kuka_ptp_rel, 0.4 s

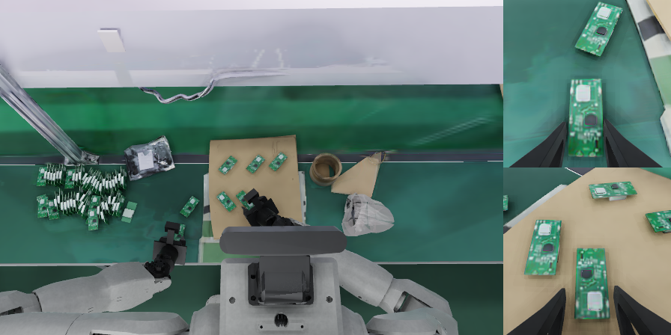R joints -8 -33 57 108 -36 -31 -20, 427 59 28, 59 52 -62, 66 -75 1, 45. L joints 12 77 -77 -123 69 -2 -43, 310 297 15, 65 -6 -75, -15 -99 -5, 36. Camera 32 43 1345, 37 1 -93, 1 -100 0

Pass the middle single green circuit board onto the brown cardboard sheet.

R: PTP_REL {A1 -5.76, A2 -5.18, A3 2.66, A4 3.20, A5 1.22, A6 -1.32, A7 12.11}
R: GRIP(51.6)
L: PTP_REL {A1 0.53, A2 0.99, A3 0.31, A4 -1.10, A5 -0.42, A6 1.09, A7 1.11}
L: GRIP(18.3)
